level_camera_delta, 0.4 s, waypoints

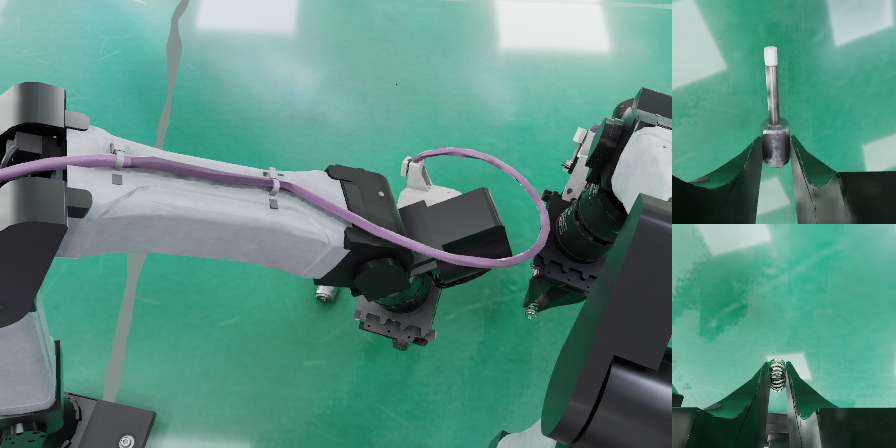R 221 633 291, -11 99 13, 93 15 -33, 11. L 74 639 254, 24 93 27, 93 -14 -35, 21. Camera 702, 0 86 52, 100 0 0

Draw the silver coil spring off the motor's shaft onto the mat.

R545518455492499485493 L506513497509497514488
